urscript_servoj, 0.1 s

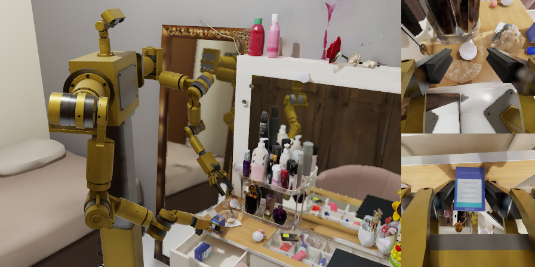R joints -98 89 86 -64 78 29 80, 415 -40 144, 47 68 -56, -82 57 -1, 46. L joints 4 104 118 -104 22 69 155, 451 197 192, 59 -41 -70, -58 -82 0, 58. Camera 479 -1436 1104, -9 93 -34, 99 10 0
servoj([-1.7170, 1.5563, 1.4932, -1.1182, 1.3642, 0.4994, 1.3998]) # right
rq_move(127) # right
servoj([0.0780, 1.8092, 2.0675, -1.8116, 0.3849, 1.2083, 2.7007]) # left
rq_move(92) # left

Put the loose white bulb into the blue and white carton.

rq_move(138) # right
servoj([0.1040, 1.8008, 2.0599, -1.7313, 0.3819, 1.1516, 2.6923]) # left
rq_move(88) # left
